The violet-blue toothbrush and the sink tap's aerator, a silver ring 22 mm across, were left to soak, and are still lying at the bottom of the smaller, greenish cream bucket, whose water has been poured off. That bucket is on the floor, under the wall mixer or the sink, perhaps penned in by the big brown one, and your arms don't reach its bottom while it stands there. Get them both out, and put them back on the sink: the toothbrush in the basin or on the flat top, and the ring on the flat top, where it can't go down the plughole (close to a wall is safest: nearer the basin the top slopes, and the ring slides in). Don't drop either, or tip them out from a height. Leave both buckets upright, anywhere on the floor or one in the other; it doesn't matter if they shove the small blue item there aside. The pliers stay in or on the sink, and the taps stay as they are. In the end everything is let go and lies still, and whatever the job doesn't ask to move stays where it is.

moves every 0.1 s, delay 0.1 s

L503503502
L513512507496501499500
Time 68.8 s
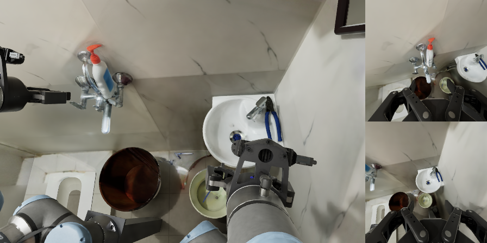C568 R522624269508588546598502479087 L405622321512587548598499479088

L528527514492501499500
L546547521487502498500
L564568526481503497500
L580590528476503497500
L566576521480502497500
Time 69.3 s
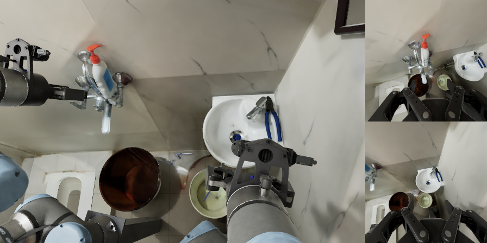C568 R522624269508588546598502479087 L414632326514591540597495478088

L574592518476502498500
L580608511473501498500
L565589506478501499500
L573609498473500499500
L576625487469499501500
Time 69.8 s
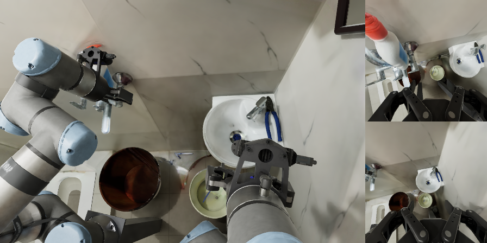C568 R522624269508588546598502479087 L437659331517597516597486478088

L561603487475499501500
L564620475471498502500
L545589478479498502500
L548607466474497503500
L547621453470495505500
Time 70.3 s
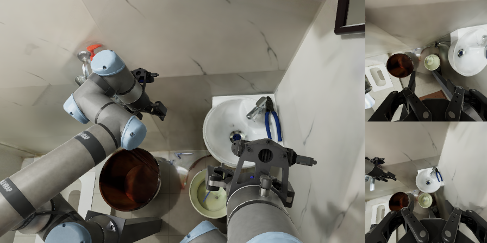C568 R522624269508588546598502479087 L456692327516598488597482484088

L537600459476496505500
L535611447473495507500
L529615437472494508500
L521591447477495507500
L516594439476495508500
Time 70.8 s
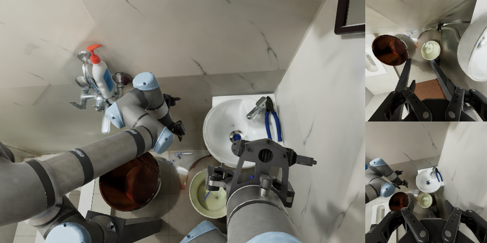C568 R522624269508588546598502479087 L468725313513592463598484493088

L510591435476494509500
L505590431476494510500
L501583432477494510500
L498569440481495510500
L496551454486496508500
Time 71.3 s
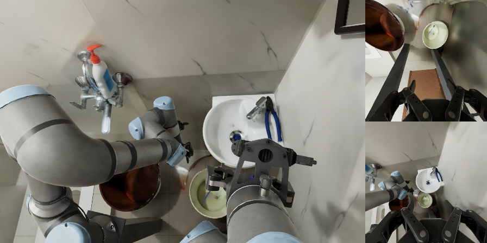C568 R522624269508588546598502479087 L471752295508581442600492502088

L497533470491497505500
L497519482495498503500
L498510491497499502500
L499505495
L499503497
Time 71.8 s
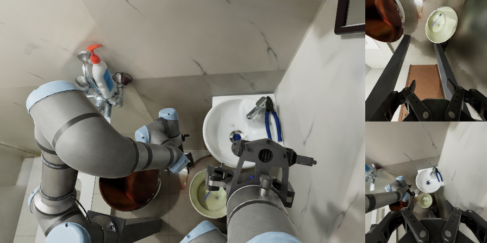C568 R522624269508588546598502479087 L471761286506575434600498506088

L500502498
hold
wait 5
L502502503501500499500
L507511509502502497500
L516526517504504495500
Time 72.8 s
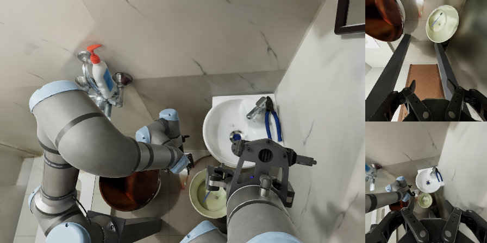C568 R522624269508588546598502479087 L471762285505575434600498506088

L526545528506507492500
L535566537508510490500
L543587545510513488500
L548607550512516485500
L537588539510513488500
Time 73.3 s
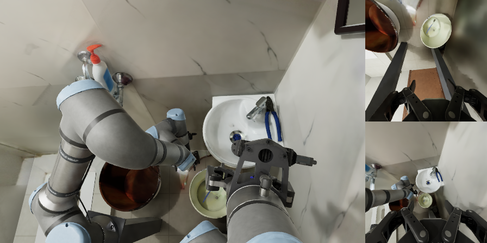C568 R522624269508588546598502479087 L479777294506578438599490498088

L537602540512514487500
L535616539513516486500
L527595530511513489500
L526613530513515487500
L522627526514517486500
